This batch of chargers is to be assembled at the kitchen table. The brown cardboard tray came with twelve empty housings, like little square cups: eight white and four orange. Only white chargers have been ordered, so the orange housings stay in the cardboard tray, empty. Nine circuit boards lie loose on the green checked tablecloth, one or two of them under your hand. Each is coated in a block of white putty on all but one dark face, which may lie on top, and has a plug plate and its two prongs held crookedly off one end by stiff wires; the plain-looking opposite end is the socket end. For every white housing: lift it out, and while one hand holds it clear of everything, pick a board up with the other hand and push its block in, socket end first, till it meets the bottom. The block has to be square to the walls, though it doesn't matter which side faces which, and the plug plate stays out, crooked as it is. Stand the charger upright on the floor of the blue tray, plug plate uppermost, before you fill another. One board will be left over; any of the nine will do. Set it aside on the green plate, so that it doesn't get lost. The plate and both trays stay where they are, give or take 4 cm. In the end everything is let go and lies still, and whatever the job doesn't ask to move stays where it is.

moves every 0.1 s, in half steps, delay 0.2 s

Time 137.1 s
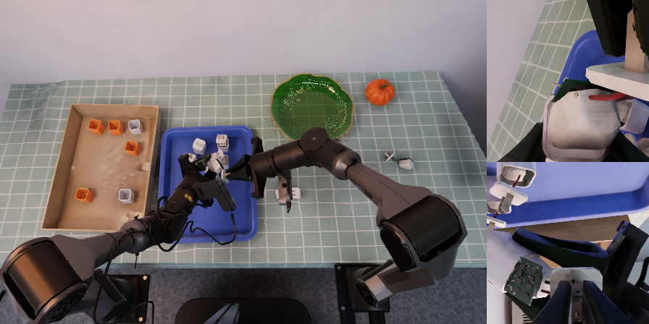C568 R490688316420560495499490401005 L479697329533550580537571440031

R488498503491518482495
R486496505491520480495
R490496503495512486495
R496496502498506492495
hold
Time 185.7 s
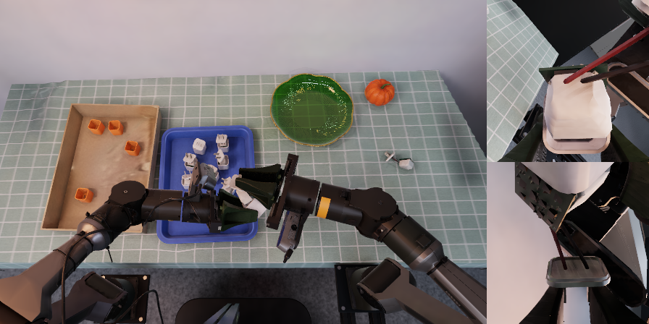C568 R497638298404510527471474408013 L505660288598521497515424437031

R505516482518480495490 L496502502
R505520480518478495490 L496502504
R503522486512484495490 L496502504
R502522492504490494490 L496502504
R502522496500496492490 L498500504
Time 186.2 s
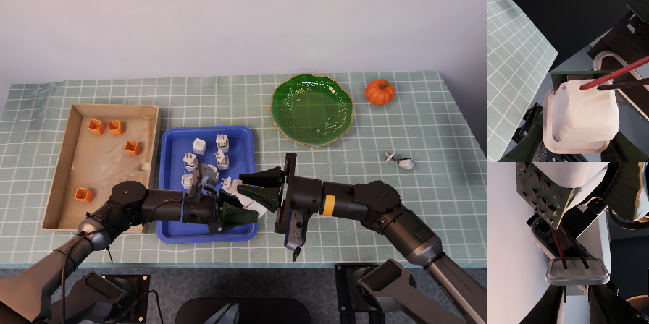C568 R497637294401506515484485402013 L505660287598522496514424436031

R502522498498498492490 L498500506
R502522500498498492490 L498500506
R502522500498500494490 L498500506
R502520500498500494490 L498500506
R502520500498500494490 L496500506
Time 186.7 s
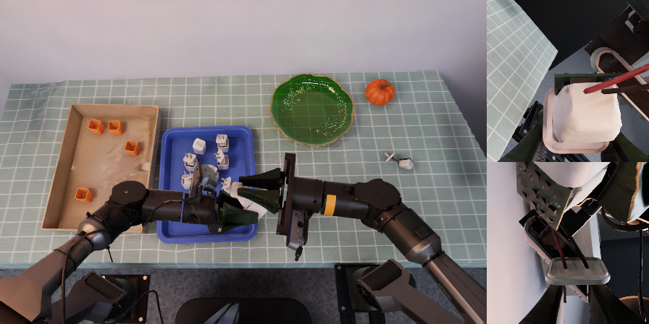C568 R497638294401506514485486402014 L505660287597522496514424436031

R502522500498500492490 L496500506
R502520500498500494490 L498500506
R502518500498500494490 L498498506
R502518502 L498498506
R502518502 L498498506
R502516502 L498498506
R502516502 L498496506
R502516502 L498496506
